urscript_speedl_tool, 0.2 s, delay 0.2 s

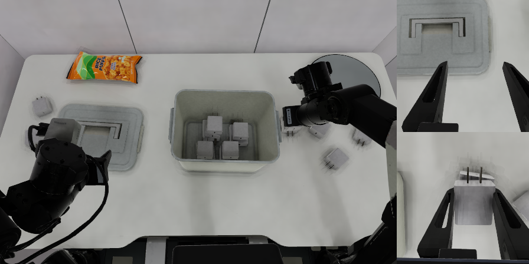R 262 621 301, -4 94 35, 100 0 10, 39. L -219 500 161, 4 71 70, 100 1 -7, 61. Camera 673, 0 92 38, 100 0 0

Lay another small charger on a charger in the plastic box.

speedl(in_tool([0.050, -0.056, -0.243, 0.27, 0.49, -0.02]), a=5) # right
rq_move(193) # right
speedl(in_tool([0.000, 0.000, 0.000, 0.00, 0.00, 0.00]), a=5) # left
rq_move(93) # left
